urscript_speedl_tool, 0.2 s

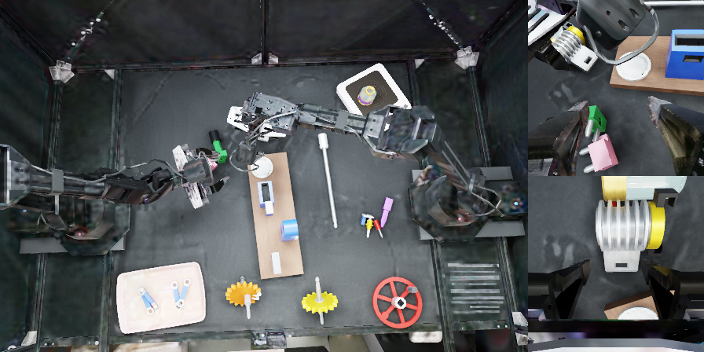R -12 1018 373, 1 100 9, 97 1 -26, 55. L -111 952 252, 76 51 40, 36 18 -91, 55. Camera 1053, 0 97 23, 100 0 0

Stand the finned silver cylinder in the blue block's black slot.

speedl(in_tool([-0.001, 0.000, 0.005, 0.00, 0.00, 0.00]), a=5) # right
rq_move(0) # right
speedl(in_tool([0.000, 0.000, 0.000, 0.00, 0.00, 0.00]), a=5) # left
rq_move(0) # left
